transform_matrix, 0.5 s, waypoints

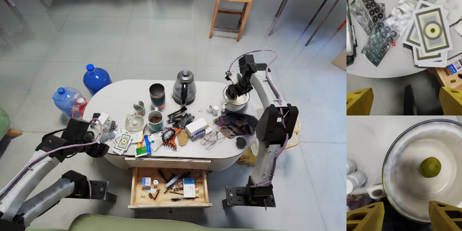R 473 -332 129, 24 7 -97, 48 -87 6, 44. L 178 310 115, 38 -18 -91, -42 -91 0, 66. Camera -106 -44 901, 50 3 -87, 4 -100 -1
right matrix: 0.844 0.482 0.238 0.473 0.481 -0.874 0.065 -0.332 0.239 0.059 -0.969 0.129; gripper: 0.044
left matrix: 0.825 -0.423 0.376 0.178 -0.385 -0.906 -0.176 0.310 0.415 0.001 -0.910 0.115; gripper: 0.066

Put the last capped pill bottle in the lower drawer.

right matrix: 0.541 0.835 0.101 0.447 0.832 -0.548 0.081 -0.294 0.123 0.040 -0.992 0.123
